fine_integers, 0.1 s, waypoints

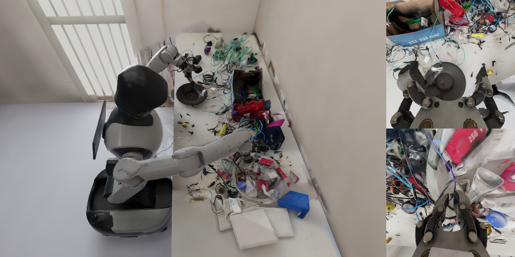R 617 -98 79, 34 5 -94, 13 -99 -1, 10. L 355 445 241, 74 -31 -59, -39 -92 -2, 121. Camera 270 -693 1184, 3 61 -80, 100 -4 0
61740,-9785,7937,-30586,-1955,-5422,955,35494,44477,24073,26086,-5479,13239,12060

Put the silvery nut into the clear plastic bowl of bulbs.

61595,-9817,6732,-30619,-2049,-5361,0,35494,44477,24073,26086,-5479,13239,12060
